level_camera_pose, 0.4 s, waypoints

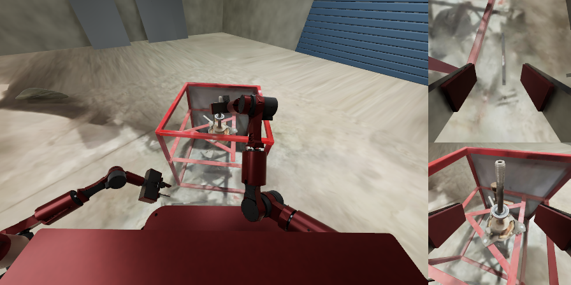R 49 383 598, -15 57 81, 98 0 18, 91. L -262 765 336, 59 81 6, 9 1 -100, 57. Base. Camera 933, 0 73 69, 100 0 0
R512596399485557581598500518091 L435691334559581506509501400057 B500500500

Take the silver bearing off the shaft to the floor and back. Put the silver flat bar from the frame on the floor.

done
